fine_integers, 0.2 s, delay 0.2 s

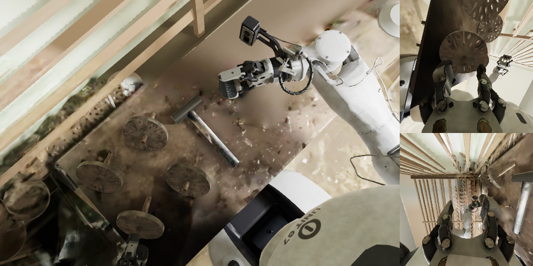R 416 -120 217, 49 87 0, 0 -1 -100, 66. L 290 293 84, 55 -66 -51, 33 -39 86, 53. Camera 255 58 849, 17 -10 -98, -68 -73 -5
41638,-12032,21733,-15380,3969,-4051,6572,29040,29273,8422,20037,7349,4119,5325

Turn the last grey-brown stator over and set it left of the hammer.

41657,-12031,21741,-15378,3978,-4046,6632,26347,32518,12562,20151,7328,4171,5373
